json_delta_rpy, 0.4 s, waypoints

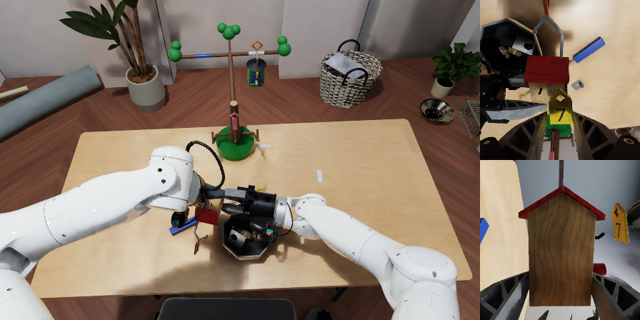R 453 56 148, 16 99 2, 8 -4 100, 50. L 424 96 232, 39 -7 -92, 16 99 -1, 23. Camera 5 -15 974, 57 1 -82, 1 -100 -1

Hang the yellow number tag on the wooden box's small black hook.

{"right": {"position": {"x": -0.2, "y": -0.1, "z": -0.2}, "grip": 0.11}, "left": {"position": {"x": 5.1, "y": -20.1, "z": -3.8}, "rotation": {"roll": 0.5, "pitch": -1.0, "yaw": -1.7}, "grip": 0.00}}
